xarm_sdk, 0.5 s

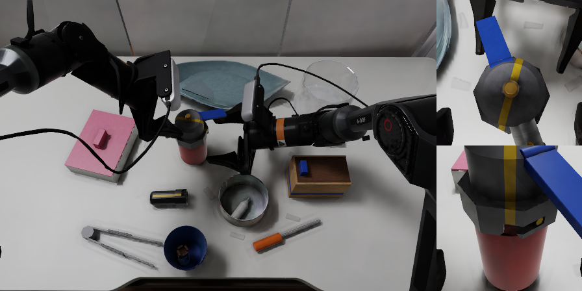R 357 -20 82, 11 92 -38, 99 -12 -1, 92. L 359 58 175, 8 -56 -83, -99 -13 -1, 79. Camera 0 -28 706, 48 0 -88, 1 -100 0
right.set_servo_cartesian([357.4, -20.5, 82.1, -179.2, -67.7, 82.3])
right.set_gripper_position(784)
left.set_servo_cartesian([358.7, 58.0, 175.1, -179.5, -34.4, -82.8])
left.set_gripper_position(678)

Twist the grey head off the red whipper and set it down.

right.set_servo_cartesian([358.7, -17.7, 86.4, -181.3, -68.3, 84.1])
left.set_servo_cartesian([358.6, 58.0, 175.0, -179.7, -34.4, -82.8])
left.set_gripper_position(686)
